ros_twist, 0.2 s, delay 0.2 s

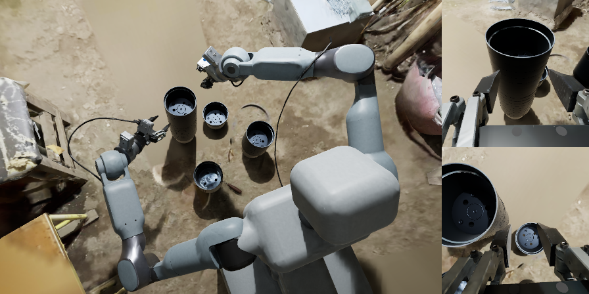R 628 76 456, 37 28 -89, 57 -82 -2, 34. L 532 292 445, 53 -69 -50, -79 -61 -1, 61. Camera 51 230 1502, 26 -11 -96, -36 -93 0

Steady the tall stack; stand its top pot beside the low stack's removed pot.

right_twist: {linear: {x: -0.008, y: 0.068, z: 0.032}, angular: {x: 0.01, y: 0.00, z: 0.06}}
right_gripper: {position: 0.034}
left_twist: {linear: {x: 0.000, y: 0.000, z: 0.000}, angular: {x: 0.00, y: 0.00, z: 0.00}}
left_gripper: {position: 0.060}
